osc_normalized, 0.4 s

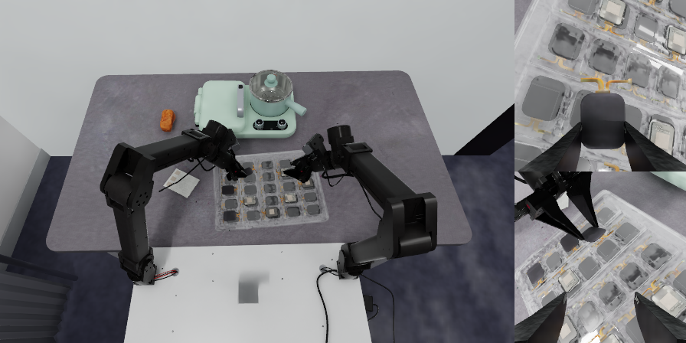R 288 -140 140, 19 77 -62, 77 -50 -39, 54. L 319 14 61, -3 -63 -78, -90 -33 30, 34. Camera -145 -11 916, 48 -3 -88, -3 -100 2

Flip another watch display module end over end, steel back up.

[0.017, 0.119, 0.039, 0.263, 0.208, -0.159, -0.26, -0.034, -0.001, 0.116, -0.285, 0.254, 0.246, 0.37]
